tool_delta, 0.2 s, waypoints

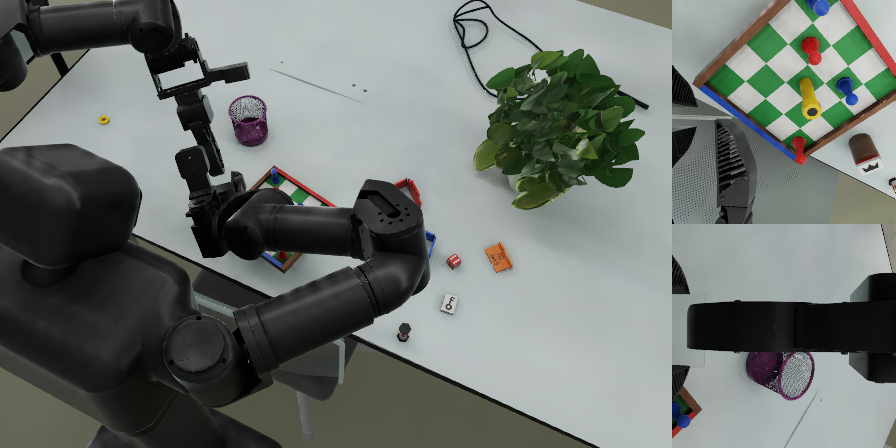R -227 1049 723, -9 59 80, 96 -16 23, 48. L -237 1033 745, 27 79 -55, 9 -59 -80, 13. Camera 1236, 0 86 51, 100 0 0

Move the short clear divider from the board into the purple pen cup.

R500500500500500500493 L501501502500500500501
